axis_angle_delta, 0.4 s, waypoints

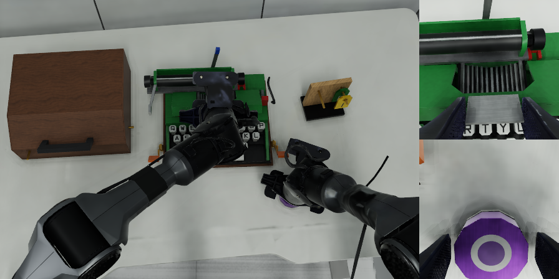R 255 -207 19, 14 -7 -99, -41 -91 1, 70. L 417 -58 123, 62 -3 -79, -6 -100 -1, 44. Camera 23 -17 946, 37 -2 -93, -7 -100 0

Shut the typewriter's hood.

right position: 0.0 0.0 0.1; rotation: 0.29 -0.56 0.77 0.6; gripper: 7.0
left position: -1.5 0.2 -3.1; rotation: 0.00 0.96 0.30 6.1; gripper: 4.0
